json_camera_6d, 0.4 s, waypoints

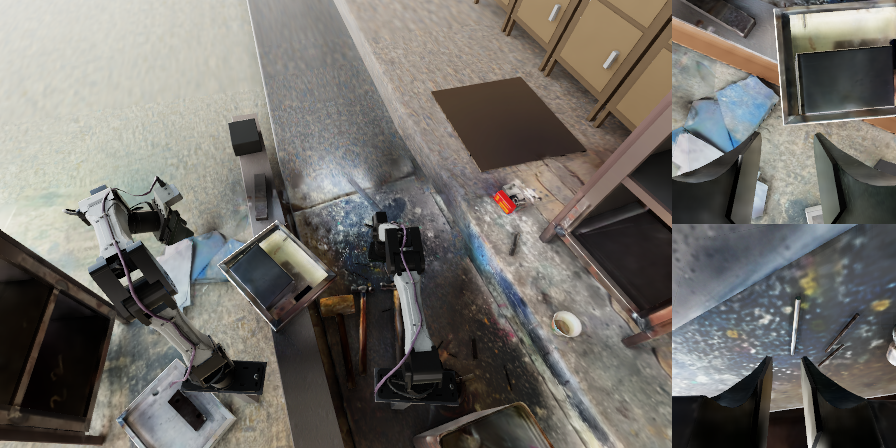R 149 134 1382, 9 48 87, -24 86 -44, 23. L -417 9 960, 63 -11 77, 64 64 -44, 42. Camera 1362, 0 -56 -83
{"right": {"position": [0.149, 0.134, 1.382], "rotation": [0.966, 0.171, -0.194, -0.242, 0.862, -0.444], "gripper": 0.023}, "left": {"position": [-0.417, 0.009, 0.960], "rotation": [0.442, -0.764, -0.469, 0.636, 0.636, -0.437], "gripper": 0.042}}

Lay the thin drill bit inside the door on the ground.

{"right": {"position": [0.154, 0.155, 1.395], "rotation": [0.962, 0.153, -0.227, -0.246, 0.843, -0.478], "gripper": 0.023}, "left": {"position": [-0.416, 0.009, 0.960], "rotation": [0.435, -0.763, -0.478, 0.638, 0.636, -0.434], "gripper": 0.042}}
